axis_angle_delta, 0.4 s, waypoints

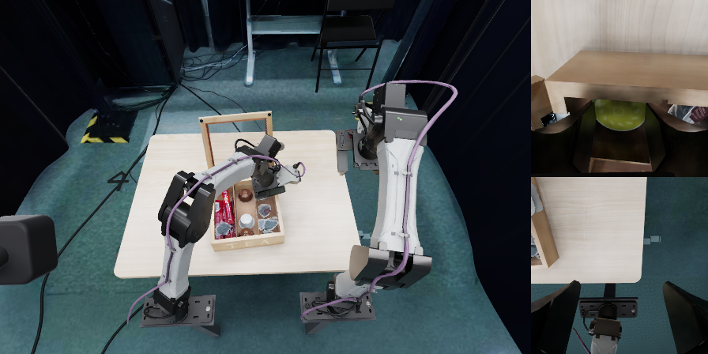R 277 -275 298, 43 -1 -90, -1 -100 1, 86. L 370 -31 46, 14 -33 -93, -99 -10 -12, 48. Camera -133 -29 884, 56 0 -83, -3 -100 -1

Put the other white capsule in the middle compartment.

right position: 0.0 0.0 0.0; rotation: -0.55 0.51 -0.66 0.3; gripper: 8.7
left position: -1.5 1.0 2.0; rotation: 0.36 0.90 -0.25 1.6; gripper: 4.5
